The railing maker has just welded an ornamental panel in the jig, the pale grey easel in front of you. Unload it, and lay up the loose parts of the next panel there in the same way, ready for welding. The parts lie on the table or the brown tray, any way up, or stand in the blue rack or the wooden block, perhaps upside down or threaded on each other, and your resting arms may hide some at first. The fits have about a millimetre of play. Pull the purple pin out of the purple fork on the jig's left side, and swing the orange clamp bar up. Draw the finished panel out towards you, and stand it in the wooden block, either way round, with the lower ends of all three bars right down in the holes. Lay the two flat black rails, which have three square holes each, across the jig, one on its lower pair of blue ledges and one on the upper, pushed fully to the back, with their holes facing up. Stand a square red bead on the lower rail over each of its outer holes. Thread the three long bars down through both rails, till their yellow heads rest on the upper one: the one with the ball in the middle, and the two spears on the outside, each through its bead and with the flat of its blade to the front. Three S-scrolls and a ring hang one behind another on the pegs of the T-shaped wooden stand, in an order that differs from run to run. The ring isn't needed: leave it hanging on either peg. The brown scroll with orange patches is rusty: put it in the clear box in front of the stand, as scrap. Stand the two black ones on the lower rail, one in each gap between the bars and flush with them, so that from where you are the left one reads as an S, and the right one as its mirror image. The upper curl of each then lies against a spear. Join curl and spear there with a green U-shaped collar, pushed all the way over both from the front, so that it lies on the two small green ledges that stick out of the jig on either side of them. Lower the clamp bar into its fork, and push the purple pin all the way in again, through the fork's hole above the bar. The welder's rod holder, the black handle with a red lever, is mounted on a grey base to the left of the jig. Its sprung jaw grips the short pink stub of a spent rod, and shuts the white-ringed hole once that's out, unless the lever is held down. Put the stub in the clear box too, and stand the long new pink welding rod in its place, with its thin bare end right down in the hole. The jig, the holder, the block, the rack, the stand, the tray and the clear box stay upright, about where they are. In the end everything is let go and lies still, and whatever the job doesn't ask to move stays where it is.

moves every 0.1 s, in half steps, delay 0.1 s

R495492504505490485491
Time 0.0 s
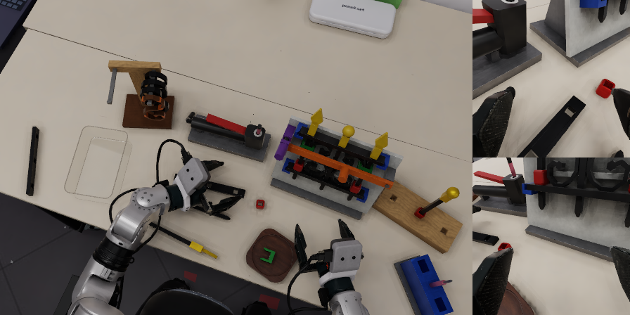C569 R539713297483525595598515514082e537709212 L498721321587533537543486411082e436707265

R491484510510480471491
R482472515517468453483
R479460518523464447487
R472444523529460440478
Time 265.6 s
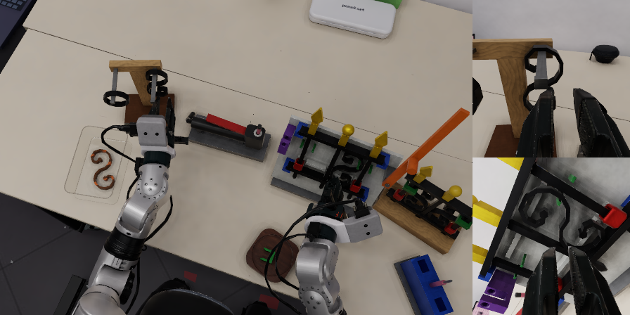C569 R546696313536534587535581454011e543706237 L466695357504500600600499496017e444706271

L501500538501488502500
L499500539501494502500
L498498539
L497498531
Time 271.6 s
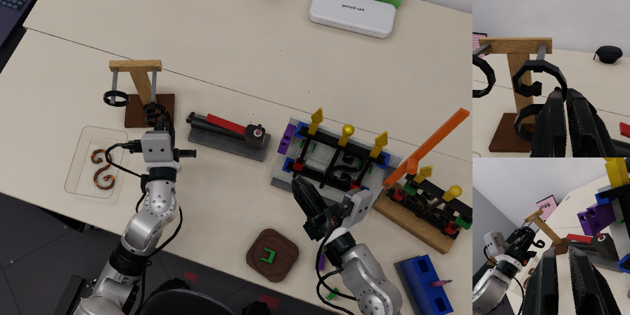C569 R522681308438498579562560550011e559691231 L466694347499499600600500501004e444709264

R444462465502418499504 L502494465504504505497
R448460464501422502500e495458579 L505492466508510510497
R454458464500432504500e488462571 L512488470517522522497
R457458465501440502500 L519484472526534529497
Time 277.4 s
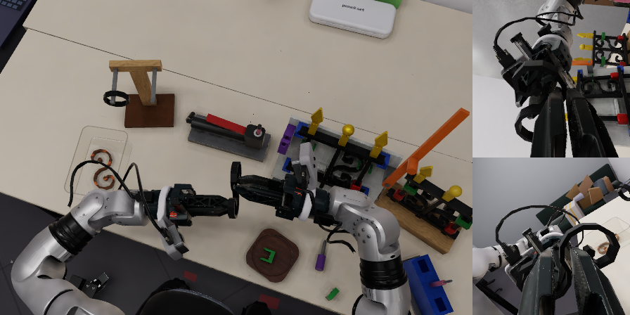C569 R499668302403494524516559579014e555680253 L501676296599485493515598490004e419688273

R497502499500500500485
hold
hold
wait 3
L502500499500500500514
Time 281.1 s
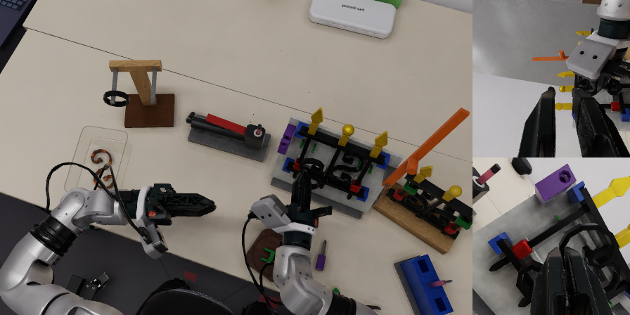C569 R532696318516504599553415495004e554692244 L492677297599485493515598491015e415686270

R508486510509502495497
R503486503507500495497
R501484504507500495497
R503484503507500495497
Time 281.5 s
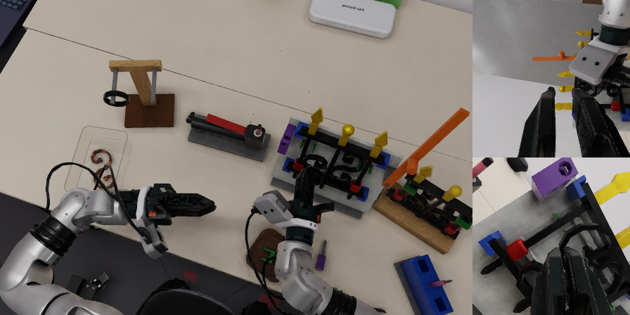C569 R533696319516503599553415494004e554692245 L492677297599485493515598491015e415686270

R503484501507502495497
R503484501508502497497
R503484501508502497497
R503484501508500497497
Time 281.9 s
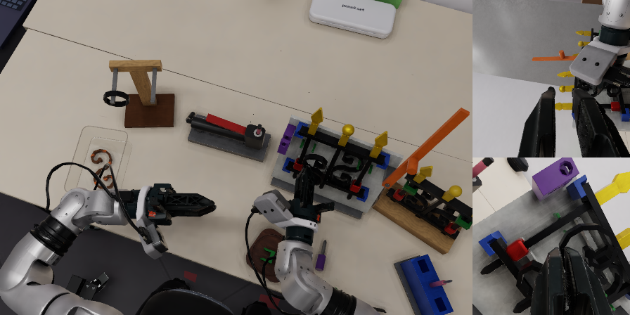C569 R533697320516503599552415494004e554692245 L492677297599485493515598491015e415686270

R503482501508500497497
R503484501507502495497
R504484500507502495497
R504484500507502495497
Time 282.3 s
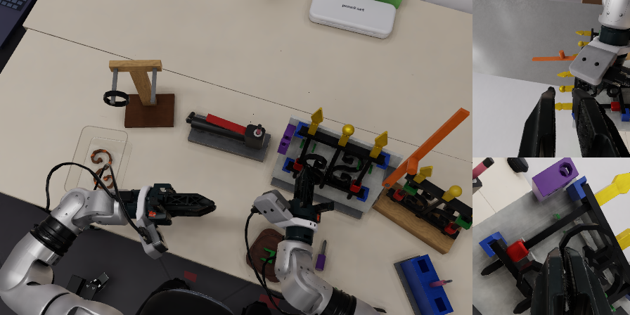C569 R533697320516503599552415494004e554692245 L492677297599485493515598491015e415686270

R503482501508500497497
R503482501508500497497
R503482501508500497497
R503484501508502497497
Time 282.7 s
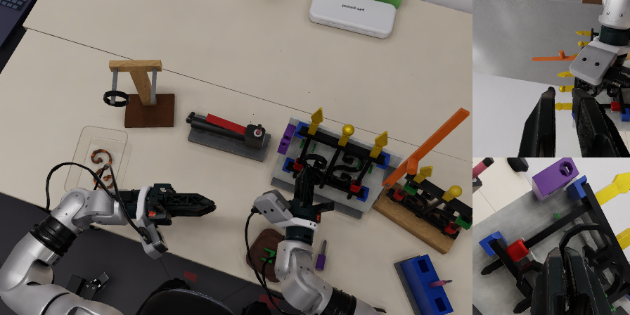C569 R533697320516503599553415494004e554692245 L492677297599485493515598491015e415686270

R503484501507502495497
R503486501505502496497
R503486501506500498497
R503486501506500498497
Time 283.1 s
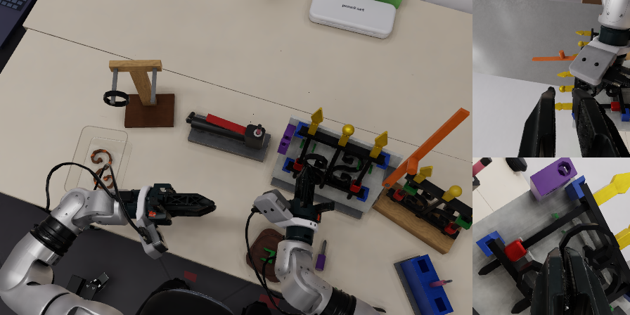C569 R533696320517503599552415494004e554692245 L492677297599485493515598491015e415686270

R500486500506500498497
R500488500
R501488502
R501488502
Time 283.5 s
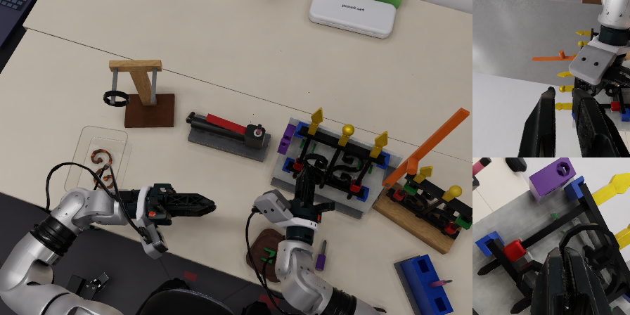C569 R533696320516502599552415493004e554692245 L492677297599485493515598491015e415686270

R501488502
R500488504504500500497
R498486505
R498486505503500503497
R500488504
R501492504
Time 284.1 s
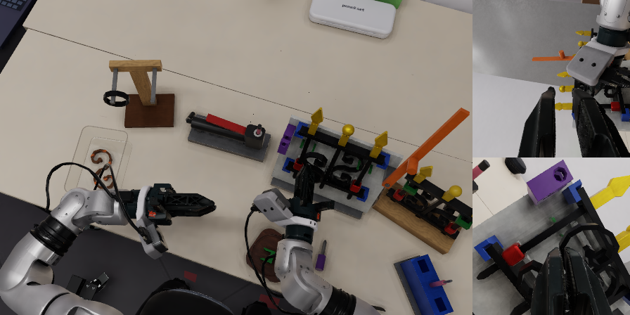C569 R533695320516502599553416493004e554692245 L492677297599485493515598491015e415686270

R499492503
R499492503
R501492502
R501492502
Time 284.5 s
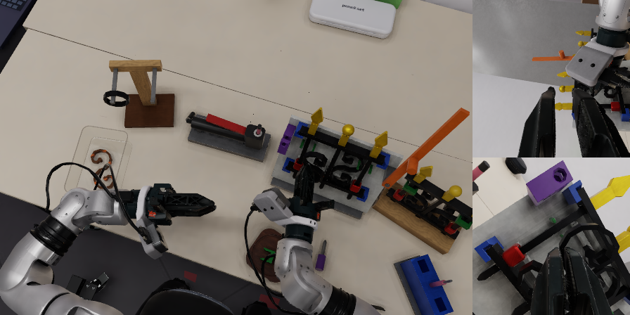C569 R532695320516502599553416493004e554692245 L492677297599485493515598491015e415686270

R501492502
R501492502
R501492502
R501492502
R503494501
R502496499
R500496500
R502496499
R502496499
R500496500
R500496500
R500496500
R500496500
R500496500
R500496500
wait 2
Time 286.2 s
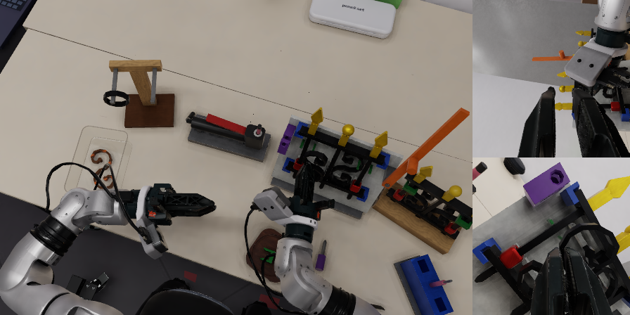C569 R532695320516502599553416492004e554692246 L492677297599485493515598491015e415686270

R500498500501500497497
R500500500503498497497
R502502506
R503506509
R507510512
